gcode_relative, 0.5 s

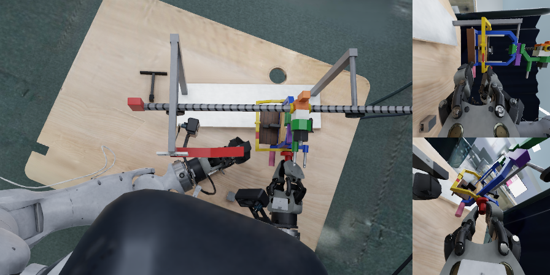R 343 -132 164, 96 28 -5, 23 -66 71, 16. L 347 -30 137, 73 -69 1, -1 1 100, 26. Camera 193 9 1092, 15 6 -99, 37 -93 0

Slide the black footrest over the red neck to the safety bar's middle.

T1 G91 G1 X0.0 Y0.0 Z0.0 A0.1 B0.1 C0.1 S0.0
T2 G91 G1 X8.3 Y120.0 Z13.1 A-14.9 B3.2 C18.8 S27.5
